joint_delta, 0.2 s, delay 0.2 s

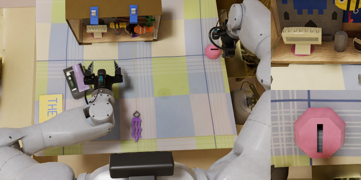R joints 1 -55 -55 -50 44 1 52, 490 -362 70, 0 0 -100, 100 -4 0, 81. L joints 61 -44 -6 -112 -61 -9 68, 425 118 104, 90 3 -43, 3 -100 -1, 80. Camera 91 11 1116, 22 -1 -98, -5 -100 0

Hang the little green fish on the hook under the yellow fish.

R500500500500500500500501 L488601462383309601490501
